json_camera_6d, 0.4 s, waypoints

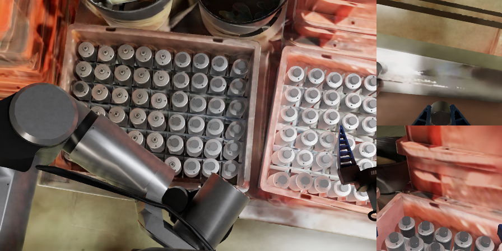R 316 3 803, -18 -88 43, 98 -20 2, 101. L 27 158 928, 2 12 99, -100 6 2, 15. Camera 1020, 0 -18 -98
{"right": {"position": [0.316, 0.003, 0.803], "rotation": [-0.072, -0.427, -0.901, 0.980, -0.197, 0.015], "gripper": 0.101}, "left": {"position": [0.027, 0.158, 0.928], "rotation": [0.060, 0.991, -0.120, -0.998, 0.062, 0.016], "gripper": 0.015}}

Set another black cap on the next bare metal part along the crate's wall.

{"right": {"position": [0.316, 0.003, 0.803], "rotation": [-0.072, -0.427, -0.901, 0.980, -0.197, 0.015], "gripper": 0.101}, "left": {"position": [-0.011, 0.114, 0.854], "rotation": [0.329, 0.939, -0.103, -0.944, 0.327, -0.033], "gripper": 0.000}}
